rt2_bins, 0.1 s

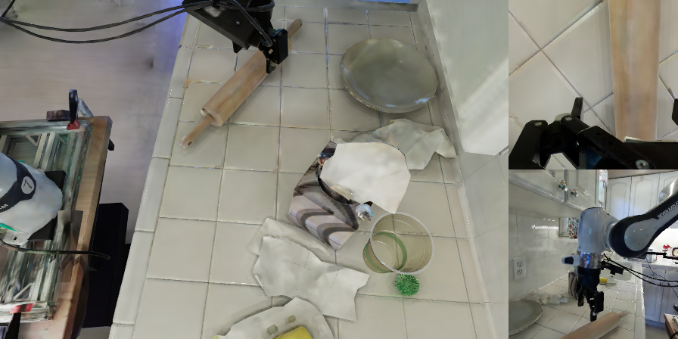R 539 197 95, 4 1 -100, -71 70 -2, 86. Camera 508 -305 595, 3 45 -89, 100 -6 0

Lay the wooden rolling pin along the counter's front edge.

0 127 130 128 128 129 131 5
